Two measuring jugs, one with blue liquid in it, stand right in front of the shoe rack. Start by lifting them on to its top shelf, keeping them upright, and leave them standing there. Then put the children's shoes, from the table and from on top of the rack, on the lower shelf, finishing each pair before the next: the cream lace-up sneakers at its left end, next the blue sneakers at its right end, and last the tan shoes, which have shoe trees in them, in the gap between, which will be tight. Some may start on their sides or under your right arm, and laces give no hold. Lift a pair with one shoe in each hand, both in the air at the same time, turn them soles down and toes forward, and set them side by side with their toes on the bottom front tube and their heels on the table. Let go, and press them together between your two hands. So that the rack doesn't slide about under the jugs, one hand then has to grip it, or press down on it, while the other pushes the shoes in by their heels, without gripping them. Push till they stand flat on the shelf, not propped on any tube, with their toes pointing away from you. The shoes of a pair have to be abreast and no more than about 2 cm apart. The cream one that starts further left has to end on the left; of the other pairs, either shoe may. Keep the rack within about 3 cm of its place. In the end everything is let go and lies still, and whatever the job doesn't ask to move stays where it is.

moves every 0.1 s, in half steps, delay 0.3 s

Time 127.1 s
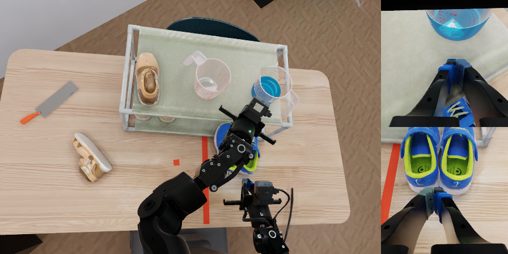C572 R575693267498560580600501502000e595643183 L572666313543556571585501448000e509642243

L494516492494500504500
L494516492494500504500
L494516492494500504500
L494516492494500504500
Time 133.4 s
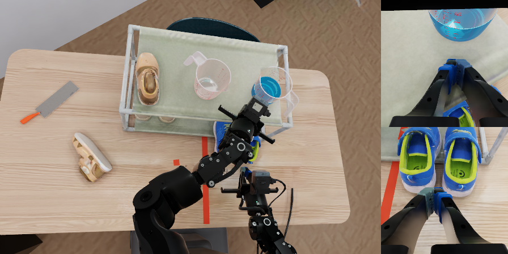C572 R574693276499554584600500501000e597647191 L572666313543556571585501448000e506639247

R514528497494504500500 L499520488492500504500
R528556493486508501500 L499520488492500504500
R524544497488508499500 L497520488492500504500
R522538505490506499500 L499520488492500504500
R526550505488508501500 L497520488492500504500
R534564504484510501500 L499520488492500504500
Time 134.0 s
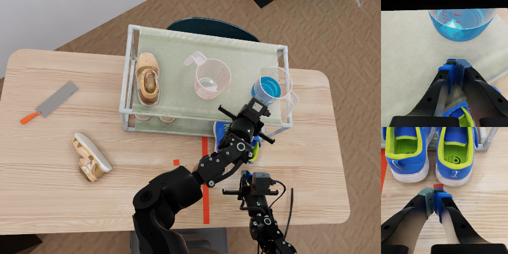C572 R578700273501559581600500499000e597648191 L572666313543556571585501448000e506639247

R521544525490508501500 L499520488492500504500
R510522547 L499520488492500502500
R501502554 L499520486492500502500
R499494550 L497520488492500504500
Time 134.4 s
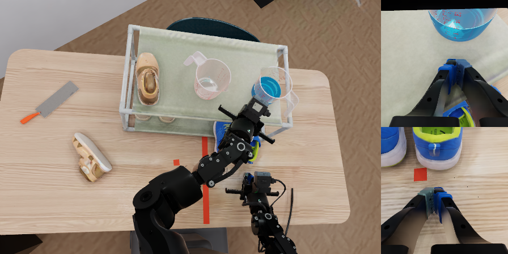C572 R584711273506568574600499493000e597649196 L572666313543556571585501448000e506639247

R499482548 L497520488492500504500
R501474550502500502500 L499520488492500502500
R505470552 L497520488492500504500
R509466557504498500500 L497520488494500504500
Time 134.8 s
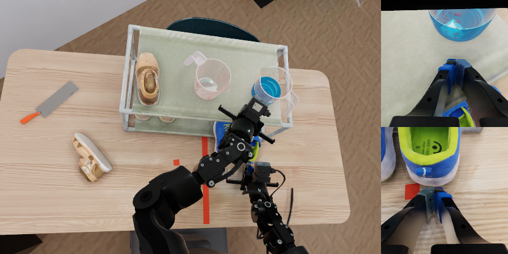C572 R584712280506568573600499493000e596651202 L572666313543556571585501448000e506639247

R509472557 L499520488492500502500
R511478559 L499520488492500502500
R501492512 L497520488492500504500
R496504464 L497520488492500504500
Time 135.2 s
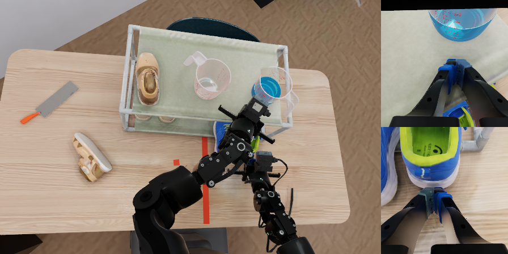C572 R585709287505569572600500494000e597652206 L572666313543556571585501448000e506639247

R492510454 L497520488492500502500
R481522447494500502500 L497520488492500502500
R469522444 L497520488492500504500
R468520452 L497520488492500504500
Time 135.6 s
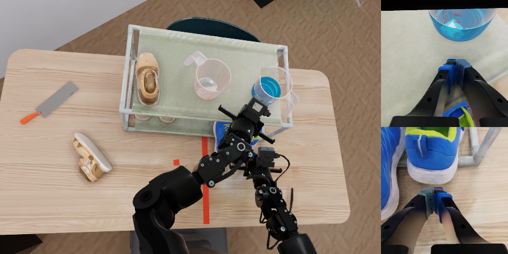C572 R585708287504568573600500494000e597652206 L572666313543556571585501448000e506639247

R448516467490498503500 L497520488494500504500
R431508484486498503500 L497520488494500502500
R420504492488496507500 L499520488492500502500
R419496510494498508500e473508525 L497520488492500504500e496496504
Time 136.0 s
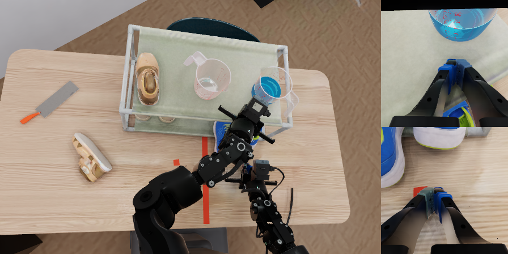C572 R582711280505569572600499494000e595651201 L572666313543556571585501448000e506639247

R423494524494498506500 L497520488492500504500e496496504
R443492523498496504500 L497520488494502504500
R472490533 L497520488492502504500
R492492536 L497520488492500504500
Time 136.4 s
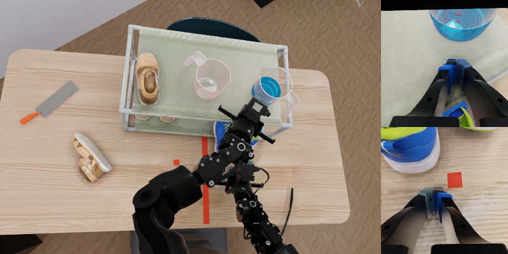C572 R569712278502576565600501495000e591652203 L572666313542556571586501449000e505638247

R490484544500510502500 L497520488492500504500
R483474549500518502500 L497520488492500502500
R477468551504518502500 L499520488492502502500
R479468551504516502500 L497520488492500504500
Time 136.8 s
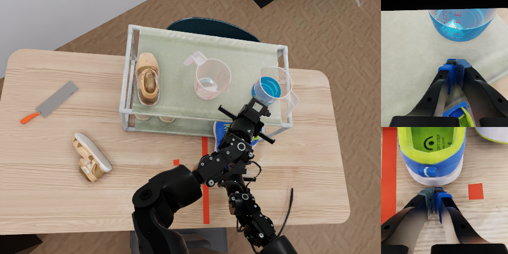C572 R564712282502577564600502495000e588653208 L572666313542556571586501448000e505638248

R485478549502514502500 L497520488492500504500
R487482555502512502500 L497520488492500504500
R497474520506504500500 L497520488492500504500
R507464484510498501500 L497520488492500504500
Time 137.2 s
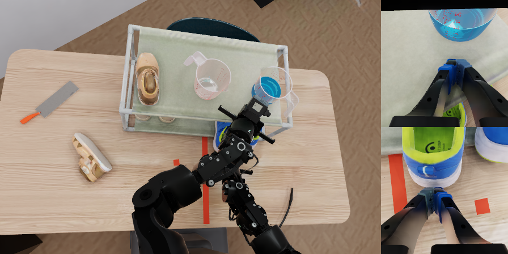C572 R562708289508578562599502484000e584654213 L572666313543556571586501448000e505638248

R524460463514490497500 L497520488492500504500
R534468460512488495500 L497520488492500504500
R536468470512488495500 L499520488492500504500
R521484481506492496500 L499520488492500504500
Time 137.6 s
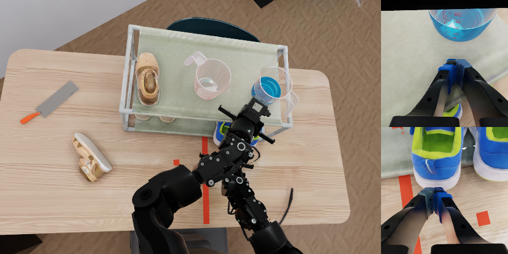C572 R562702292509574567598503482000e583653214 L572666313543556571586501448000e505638248

R517486487506494496500 L499520488494502504500
R516482493508492496500e507494476 L497520488492502504500
R518480495508492496500e507494476 L497520488492500504500
R518486493506498498500 L497520488492500504500
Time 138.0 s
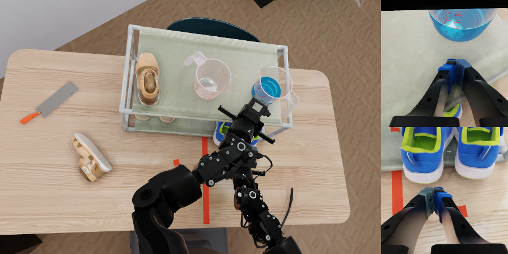C572 R568697287507569572599502488000e591653206 L572666313543556571586501448000e505638248

R510488495504496500500 L497520488492500504500
R510490497504496498500 L497520488492500504500
R512490497506496498500 L497520488494500504500
R512490497506496498500 L497520488494500504500
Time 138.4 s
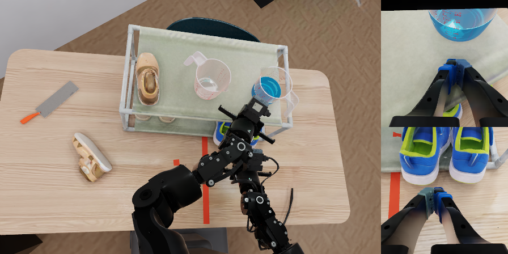C572 R571694286505566575600501493000e593652202 L572666313543556571585501448000e505638248

R510490497 L499520488492500502500
R506494498 L499520488492500502500
L497520488492500504500
Re492500494 L497520488492500504500
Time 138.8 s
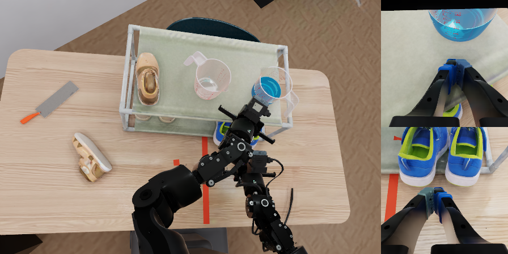C572 R573692286503563578600500496000e595651200 L572666313542556571585501448000e505638248

Re492500496 L497520488492500502500
L497520488492500502500
L497520488492500504500
L497520488492500504500
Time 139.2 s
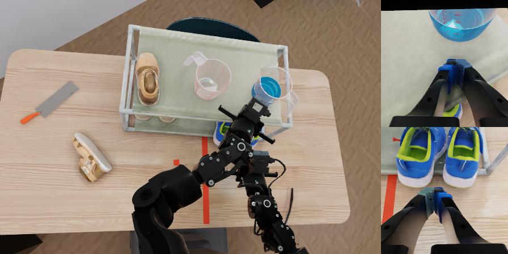C572 R574691286503562578600499496000e595651200 L572666313542556571585501448000e505638248

L497520488492500502500
L497520488492500504500
L497520488492500504500
L497520488492500502500
L497520488492500502500
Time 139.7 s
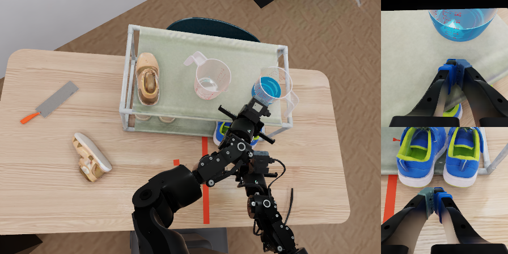C572 R573691286503562578600500496000e594651200 L572666313542556571586501448000e505638248

L497520488492500504500
R512526501498512504500 L497520488492500504500
R524554501496524508500 L497520488492500504500
R530572502493530510500 L497520488492500504500
R532568508495532510500 L497520488492500502500
R524554509496526508500 L497520488492500504500
R519534527498514504500 L497520488492500504500
R516520547502508502500 L497520488492500502500
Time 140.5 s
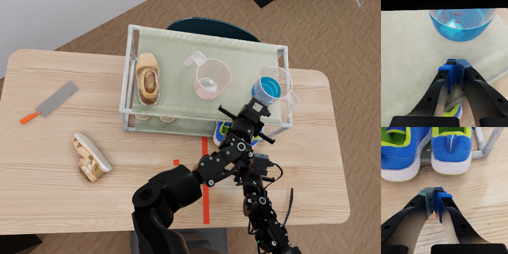C572 R578701285511565575598504482000e590652201 L572666313542556571586501448000e505638248

R517504553 L497520488492500502500
R511492551e514504545 L499520488492500504500
R521484549502490500500e536502538 L497520488492500504500
R535480552502478496500 L497520488494500504500
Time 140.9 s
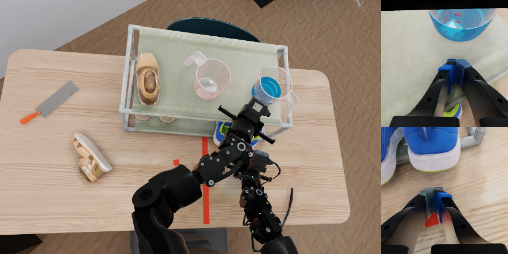C572 R582709290517567572596506472000e588653208 L572666313542556571586501448000e505638248

R549480557504480494500 L497520488492500504500
R545484562506484496500 L497520488492500504500
R530488568506498496500 L497520488492500502500
R518488571504510496500 L499520488492500502500
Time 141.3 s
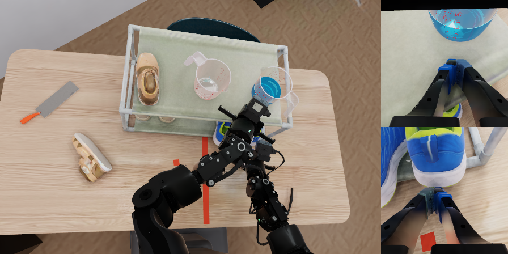C572 R585708297508568573598508482000e592653215 L572666313542556571586501448000e505638248

R506484572506516498500 L497520488492500504500
R498482572506516500500 L497520488492500504500
R497486522504508500500 L497520488492500502500
R495488474 L497520488492500502500
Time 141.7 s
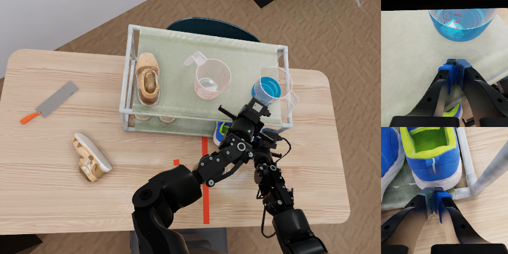C572 R589708306510568573598506481000e593653222 L572666313542556571586501448000e505638248

R498502432 L497520488492500504500
R505518412 L497520488492500504500
R506520422e523502439 L497520488492500502500
R493516436494502500500e517498453 L497520488492500502500
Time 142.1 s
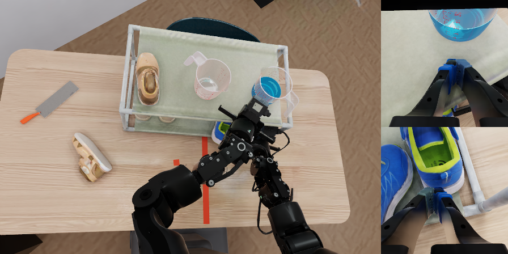C572 R587705309513565575597508477000e591652224 L572666313542556571586501448000e505638248

R477514441494498500500 L497520488492500504500
R450514455492498502500 L497520488492500504500
R434516468488498501500 L497520488492500504500
R437508487490498503500 L497520488494500502500
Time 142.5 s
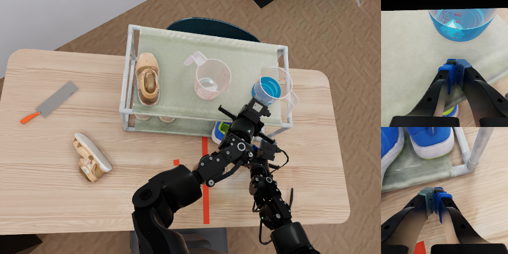C572 R587708295514567573597507475000e593653213 L572666313542556571586501448000e505638248

R438502499492498504500 L497520488492500502500
R432500506490498503500 L497520488492500504500
R425498514492498504500 L497522488492500504500
R427486520494498504500 L497520488492500504500
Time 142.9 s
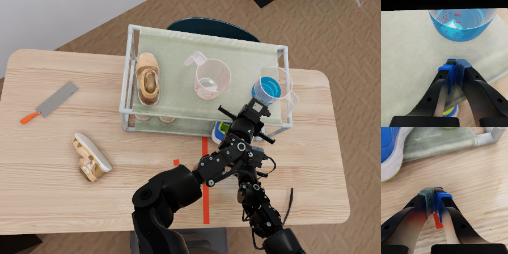C572 R576711289513573567597506475000e588653211 L572666313542556571586501448000e505638248

R429478522494498504500 L497520488492500504500
R456478534 L497520488492500504500
R486484541 L497520488492500504500
R507484552512506497500 L497520488492500504500
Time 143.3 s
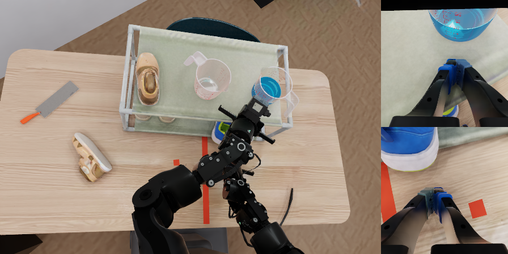C572 R564711290511577562597505476000e583654215 L572666313542556571586501448000e505638248

R513480563520512493500 L497522488492500504500
R515484565524506495500 L497520488492500504500
R520488567526498495500 L497520488492500504500
R537492562524490493500 L497520488492500504500
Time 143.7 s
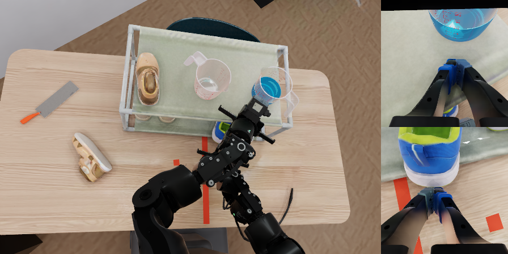C572 R561708296513575565597505475000e580653221 L572666313542556571586501448000e505638248

R543492558522484493500 L497520488492500504500
R549492555520482493500 L497520488492500504500
R551494553518482493500 L497520488492500504500
R537486514512490495500 L500496500492500504500
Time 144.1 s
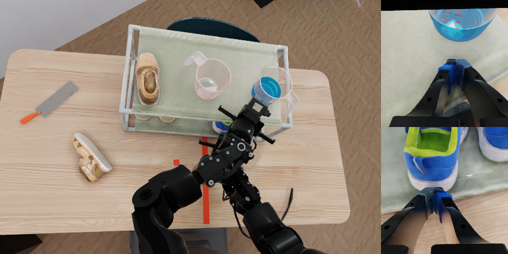C572 R564708308509562578598508483000e580652227 L572666313542556571586501448000e505638248

R523478475506500496500 L501472512492500504500
R509482450502502498514e541514442 L476460507492496500514
R505496440496498498506e541510446 L450448501496490496510
R508498458 L450452503500490496507
